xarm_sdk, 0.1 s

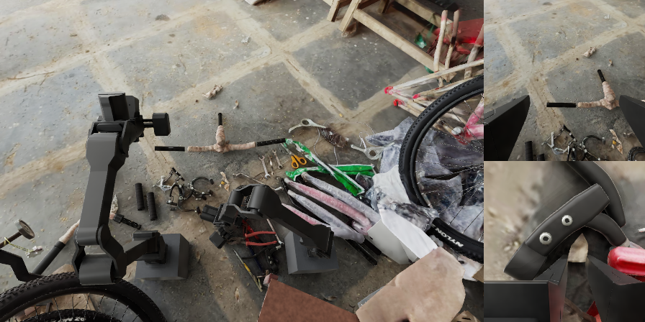R 110 23 13, 0 0 -100, 70 -72 0, 16. L 350 269 486, 77 1 -63, 0 -100 -1, 86. Camera -132 -4 1119, 46 -3 -89, -5 -100 1
right.set_servo_cartesian([109.7, 23.1, 12.7, 179.8, 0.1, 44.3])
right.set_gripper_position(157)
left.set_servo_cartesian([349.8, 268.8, 486.2, -179.3, -50.6, -0.5])
left.set_gripper_position(850)

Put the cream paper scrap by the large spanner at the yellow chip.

right.set_servo_cartesian([102.9, 21.2, 17.1, 179.9, -0.2, 44.3])
right.set_gripper_position(131)
